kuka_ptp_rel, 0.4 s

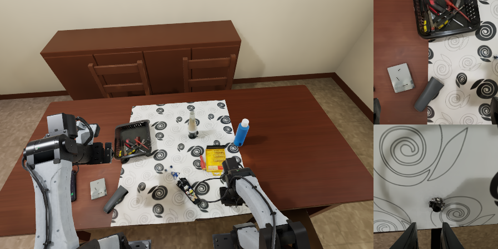R joints 5 68 36 -60 0 7, 149 -216 49, -5 0 -100, -4 -100 0, 22. L joints 12 78 98 -84 5 11, 275 274 309, 45 1 -90, 1 -100 0, 97. Camera -66 -39 876, 62 -2 -78, -7 -100 -3

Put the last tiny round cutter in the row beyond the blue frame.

R: PTP_REL {A1 -0.76, A2 -0.18, A3 -0.27, A4 0.17, A5 -0.31, A6 -0.75}
R: GRIP(23.1)
L: GRIP(98.2)
